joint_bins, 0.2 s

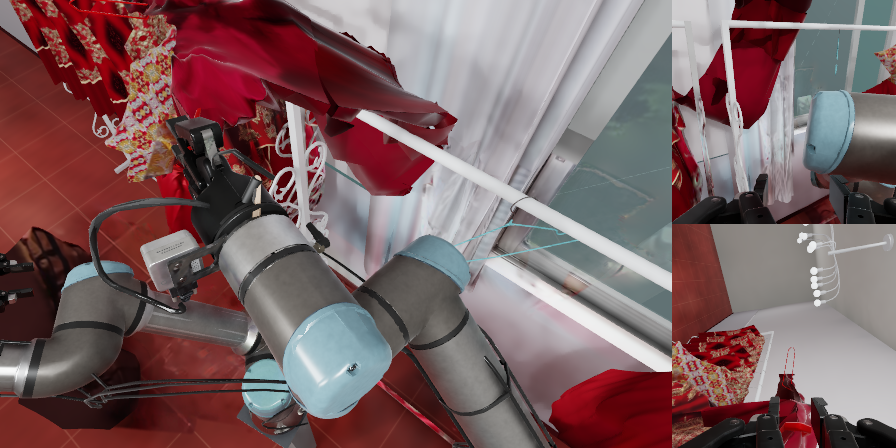R joints 161 -93 56 -138 -98 100, 87 307 2019, 45 89 -7, 18 -1 98, 29. L joints 36 -133 -15 -189 77 -5, -91 705 1598, 70 -60 -38, -65 -76 0, 54. Camera -127 -2 2360, 48 26 -83, 48 -88 0

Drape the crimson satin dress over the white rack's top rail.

129 128 128 127 127 128 1 128 128 128 128 128 128 158
